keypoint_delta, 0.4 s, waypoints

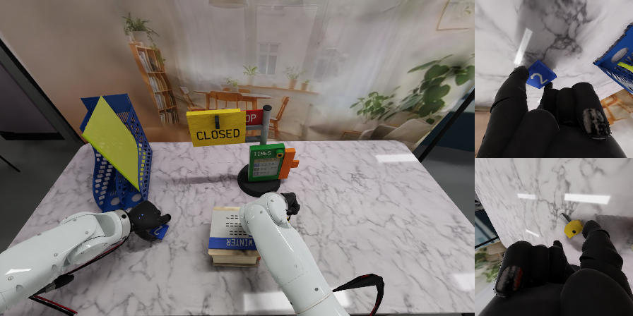R 170 657 332, 7 99 -7, -58 -2 -81, 60, tips 0 -100 206, 8 -177 204, -3 -121 122, 12 -123 89, 27 -118 103. L -278 677 303, 19 98 -10, 25 5 97, 47, tips -25 105 221, -25 162 203, -22 118 121, -8 119 114, 8 117 107. Camera 704, 0 73 68, 100 0 0

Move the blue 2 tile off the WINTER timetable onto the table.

R499500500498500496504500503t500500500i500500500 L502510502490498456513503547t500500500
